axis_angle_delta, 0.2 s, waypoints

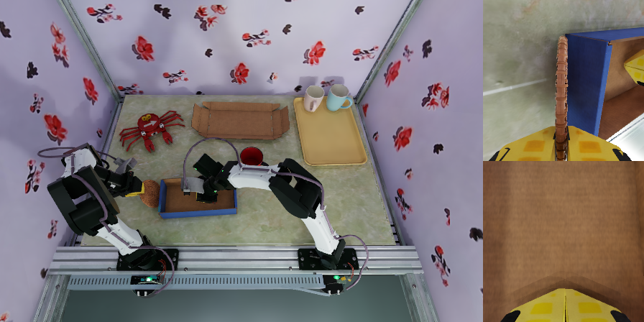R 224 148 16, -2 54 -84, 100 8 2, 0. L 216 346 84, 3 -58 -81, 6 -81 58, 6. Camera -174 2 949, 51 -1 -86, -1 -100 1

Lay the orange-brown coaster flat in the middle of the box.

right position: -0.4 -0.8 4.0; rotation: -0.94 0.31 -0.15 2.3
left position: 0.3 0.1 0.1; rotation: 0.16 -0.69 -0.71 0.4; gripper: 0.0
